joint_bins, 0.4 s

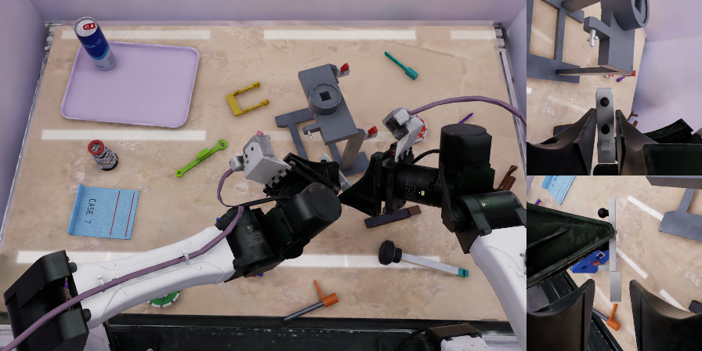R joints 9 68 52 -29 -46 4, 261 -141 190, 38 79 -49, 56 -61 -56, 36. L joints -65 99 73 -8 -43 -88, 295 -97 201, 88 -24 -41, 25 -51 82, 18. Camera 1 -10 907, 37 3 -93, 2 -100 -2

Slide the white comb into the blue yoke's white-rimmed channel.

128 128 128 128 128 128 105 128 129 128 128 128 128 0
